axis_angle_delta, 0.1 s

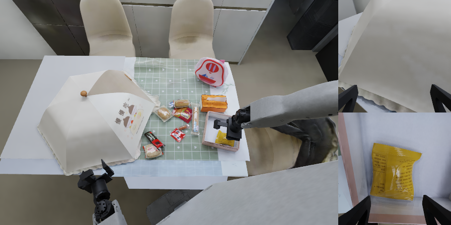R 252 -409 94, -1 1 -100, 72 -69 -1, 63. L 449 260 170, 94 2 -34, 2 -100 0, 89. Base. Head -32 64. Camera 181 20 964, 37 -23 -90, -53 -85 0

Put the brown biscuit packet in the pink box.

right position: 3.5 0.3 1.5; rotation: 0.21 -0.60 0.78 2.6; gripper: 6.4
base: 0.0 0.0 0.0
head: 0.1 0.0
